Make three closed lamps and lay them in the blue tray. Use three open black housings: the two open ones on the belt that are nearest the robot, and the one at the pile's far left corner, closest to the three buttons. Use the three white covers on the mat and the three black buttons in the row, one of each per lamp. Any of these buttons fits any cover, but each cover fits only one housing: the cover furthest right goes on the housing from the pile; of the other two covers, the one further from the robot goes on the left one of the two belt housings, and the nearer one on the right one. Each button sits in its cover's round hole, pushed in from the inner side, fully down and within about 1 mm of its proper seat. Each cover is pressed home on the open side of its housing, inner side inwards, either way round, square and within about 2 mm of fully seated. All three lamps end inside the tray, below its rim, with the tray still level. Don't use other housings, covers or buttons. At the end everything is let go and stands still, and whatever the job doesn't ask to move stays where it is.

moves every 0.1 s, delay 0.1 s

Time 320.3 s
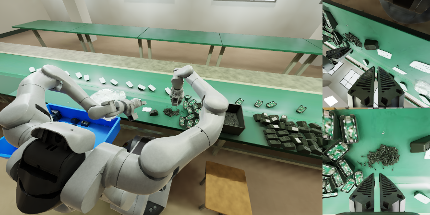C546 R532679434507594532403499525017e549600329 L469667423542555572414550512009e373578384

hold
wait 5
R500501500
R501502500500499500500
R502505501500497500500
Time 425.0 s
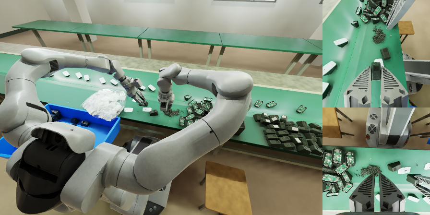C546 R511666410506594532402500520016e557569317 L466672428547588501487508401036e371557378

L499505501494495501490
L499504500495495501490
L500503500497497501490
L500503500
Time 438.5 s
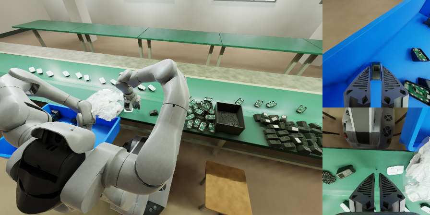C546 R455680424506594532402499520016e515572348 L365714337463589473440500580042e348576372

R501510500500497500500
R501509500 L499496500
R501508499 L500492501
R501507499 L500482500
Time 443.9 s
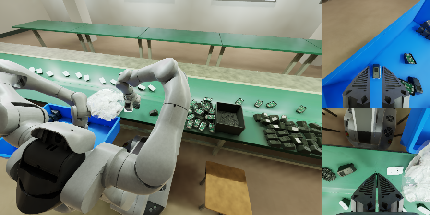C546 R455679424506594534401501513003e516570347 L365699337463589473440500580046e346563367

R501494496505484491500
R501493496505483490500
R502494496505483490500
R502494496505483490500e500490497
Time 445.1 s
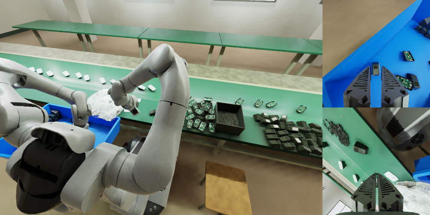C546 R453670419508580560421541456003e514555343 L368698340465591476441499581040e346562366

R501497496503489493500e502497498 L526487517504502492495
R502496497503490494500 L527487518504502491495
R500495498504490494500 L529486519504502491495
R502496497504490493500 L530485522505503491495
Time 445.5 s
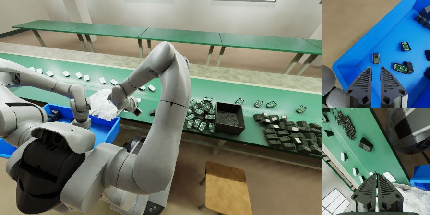C546 R452668417505576564431550447003e514553342 L377693345474595481443501582033e344558363

R502498498502493495500 L518491513503502495495
R503498498502493495500 L517491513503502495495
R502497498503491494500 L524488517503502493495
R502497496503489494500 L528486521504503491495
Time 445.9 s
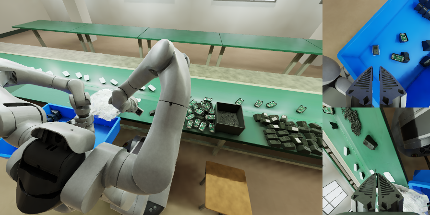C546 R452666417503573568441556442003e514551340 L386689352482598487446502584024e342556360

R502499497502493496500 L517492514503502495495
R503499498502494496500 L517491513503501495495
R502497498503491494500 L524488518504502493495
R502497497503489493500 L528486522505503491495
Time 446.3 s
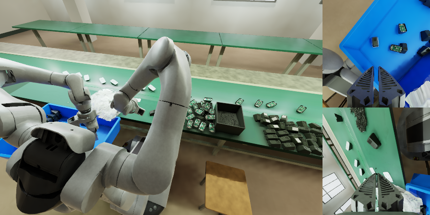C546 R452665415499570572453563438003e515548339 L397684359493599492449503586014e340555358

R502498497502493495500 L516492513503502495500e501490495
R502498497502494496500 L517492512503501495500e502488495
R501496497503491494500e505497497 L524487520505502493500
R502496496503489493500 L529485523505502491500
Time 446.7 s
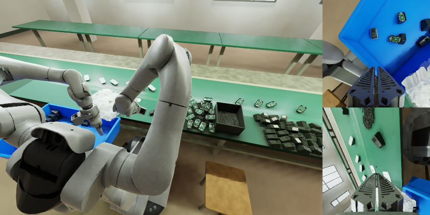C546 R452664414496567574465568436003e515546337 L405680366502600498452503588010e340553356

R503498497502493496500 L517491513502501495500
R503498497502494496500 L516492512502501495500e501492496
R502496497503491495500 L522490516504502493500e501492495
R502495496503489493500 L528485523506502491500
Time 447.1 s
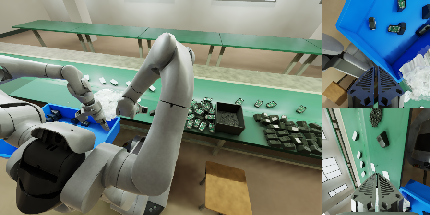C546 R451662413491565576477573435003e516544336 L414676372511599502454503589010e339551355

R503497496502494496500 L518490514503502495500
R503496497502494496500 L518490513501501495500
R502495497503491494500 L522488519500501493500
R502495496503489493500 L526486522500500492500
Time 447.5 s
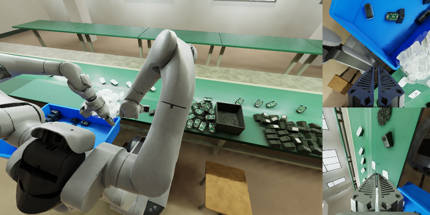C546 R451660411487563577489576436003e517542334 L423671379520598506457503590010e339550354

R502495495503489493500 L523485521496499492500e507493502
R503494495504489494500 L522483522493498492500e511491505
R503494495504489494500 L520481525493497493500
R502495494503490494500 L520482524492497493500
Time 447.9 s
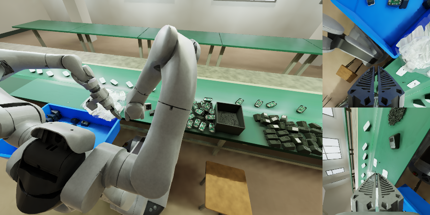C546 R452658409480560578506580440003e518538330 L433664387532595501457514589010e342548355

R501495495503489493500 L518484523490498493500
R501495495503489493500 L517485522490497493500
R502494495503490494500 L517485522489497494500
R501494494503489494500e506492490 L518484523489497494500
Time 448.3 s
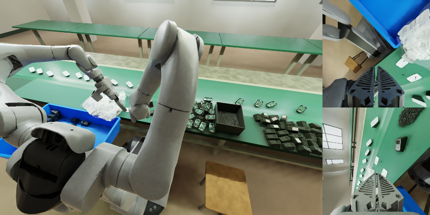C546 R452655407474558577522581446003e519534327 L441656397543590490457530585010e348547360

R501495495503489494500e506493490 L518485522489497494500
R502496496503491494500 L515487519491498494500
R502496496502493495500 L513490516492498495500
R501498495501494496500 L511492513493498496500e522497510
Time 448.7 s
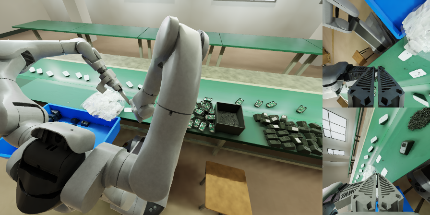C546 R452653406468557576535582454003e521531323 L448649405552583480458545579010e357546366

R500499495501494497500 L509494512495498497500e520495507
R497500494501495498500 L509492514498499498500
R495502493500496499500 L508492513500499498500
R493505490499495499500 L508494512500499497500
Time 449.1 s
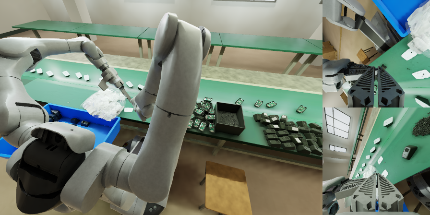C546 R454651407467555577541581459003e521529321 L451647407554580473458553574010e364546369

R492505489498495499500 L508493513500499497500
R491505488498495500500 L508493513501499497500
R490506487498495500500 L508493514501499498500
R489507487497496501500 L508493514501499497500
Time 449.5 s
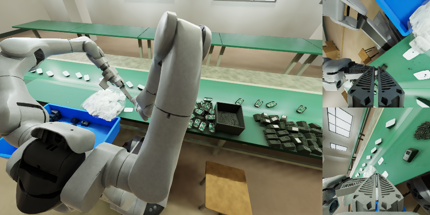C546 R456650407467555577544581461003e520528320 L452646408555578471459556572011e366546371

R488508486497495500500 L508493515502499497500
R487508485497495500500 L508493516502498497500
R487508485497496501500 L508493516503499497500
R487509485496496501500 L508493515503499498500e506496500
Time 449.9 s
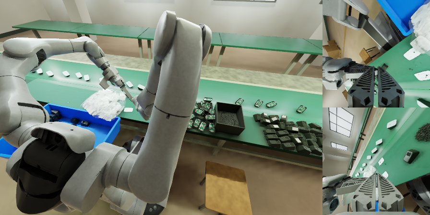C546 R456649408466554577545581463003e520528319 L452646408556577469459558570011e368547371

R487509485496496501500 L508493515503499498500e507496500
R487508486497496502500 L508493515504499498500
R486508486497496502500 L508493515504499497500
R486509485496497502500 L507493515504499497500
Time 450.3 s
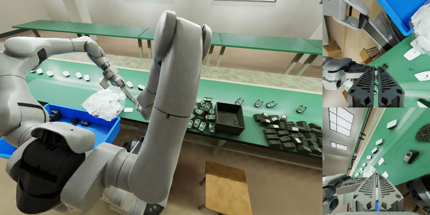C546 R456649408466555577546581463003e520527319 L452646408556577469459558570011e369546372

R486509485496497502500 L507494514504499497500
R485509484496496502500 L507494514504499497500
R485509484496496502500 L506494514504499498500
R485509484496496501500 L507494514504499498500
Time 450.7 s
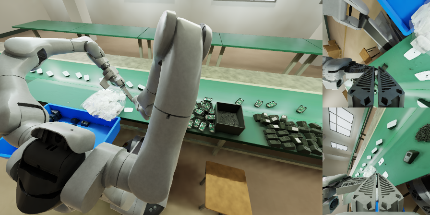C546 R456649408466554577546581463003e520528319 L452646408556577469459559570011e369546372

R486509484497497501500 L507494514504499498500
R485509484497497502500 L507494514504499498500
R485509484497496502500 L507494514503499498500
R485509484496496501500 L506494514503499498500
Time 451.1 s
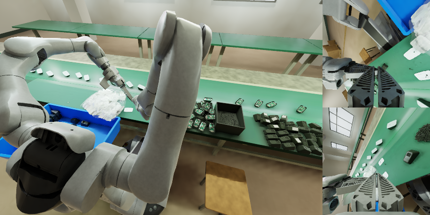C546 R457649408466554577545581463003e520528319 L452646408556577469459558570011e369546371

R485509484496496501500 L506494514503499497500
R485509484496497502500 L506494513503499497500
R485510484496497502500 L506494513504499498500
R485510484496496502500 L506494513504499498500
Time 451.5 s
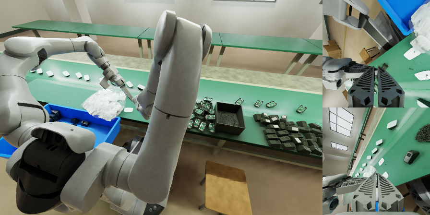C546 R457649408466554577546581463003e520527319 L452646408556577469459558570011e369546372

R500500500500500500500 L500500500500500500500
hold
R498501498
R498502498
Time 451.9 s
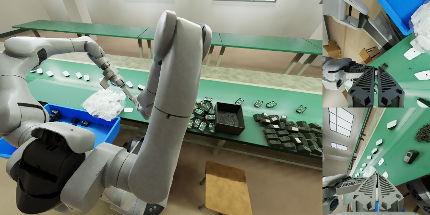C546 R457649408466554577545581463003e520527319 L452646408556577469459558570010e369546372

R498501498
R498501498
R498502498
R498502498
R498502498
R498502498
R498502498 L499498502
R498502498 L497496503
R498502498 L494492504
R499502498 L492490504
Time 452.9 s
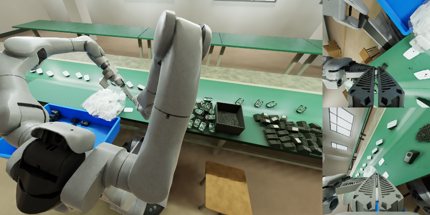C546 R456649408466554577545581463003e520527319 L452645409556577469459558570010e369546371

R500502498 L492492503
L494494502
R499501498 L499499502501499500500
R498501498 L503502502
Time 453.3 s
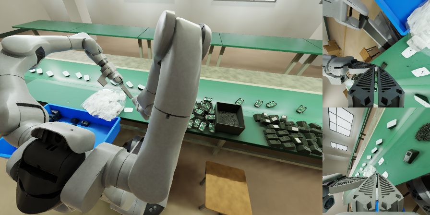C546 R456650408466555577545581462003e520527319 L450642411557577470459558571010e369545371

R496502496499499500500 L507503501
R497503496499499501500 L509503501501500499500
R496503495499498501500 L508505501
R497503495 L507505499500499499500
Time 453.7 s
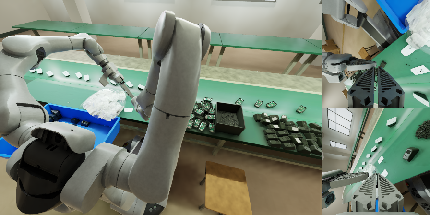C546 R454651406464555575546581462003e520528319 L452642412557577472459556572010e369545371

R499502497 L506504499
R499501498499500500500 L504502498
R499501498 L503502499500500499500
R498500497499499501500 L504502499
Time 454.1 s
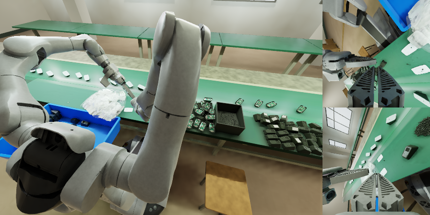C546 R453652404463556574546580462003e520528320 L453643413558577473459556572010e369545371

R499500499 L503502498
R500500499 L502501498
R500500499 L501501498
L501501498
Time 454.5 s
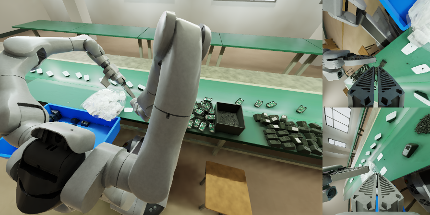C546 R452652403462557573546580462003e520528319 L454644413558577473459556572010e369546371

L501501498
R502499502 L501501498
R502499502 L501500498
hold
hold
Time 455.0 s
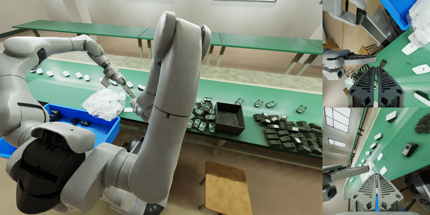C546 R452652403462557573546580462003e520528319 L454644413559576473459556572010e369546371

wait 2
L501503498
L502505497
L503507496
L505507496
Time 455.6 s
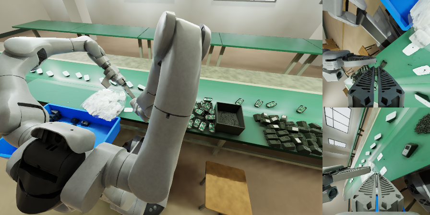C546 R452652403462557573546580462003e520528319 L455645412558577473459557572010e369546372

L504506497
L503505497
L503504498
L503504498
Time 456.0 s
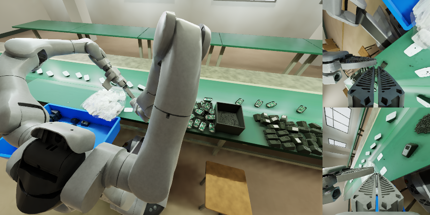C546 R452652403462557573546580462003e520528319 L456648410558577473459557572010e368547372

L503504498
L502504498
L501503498
L500502498
